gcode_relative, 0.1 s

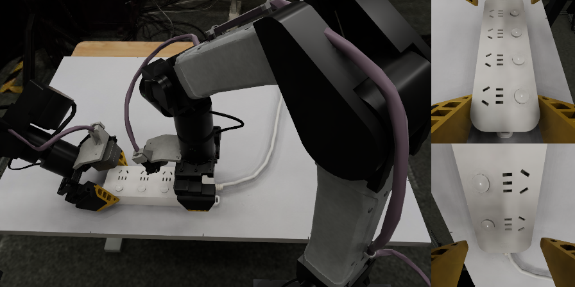R 205 -114 62, -2 -2 -100, 100 -1 -2, 89. L 207 47 42, -1 -73 -68, -100 2 -1, 67. Camera -135 -168 588, 63 5 -78, 4 -100 -3

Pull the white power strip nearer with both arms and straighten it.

T1 G91 G1 X11.5 Y-12.0 Z1.7 A1.9 B-1.2 C-5.1 S93.7
T2 G91 G1 X0.0 Y0.0 Z0.0 A0.0 B0.0 C0.0 S56.2
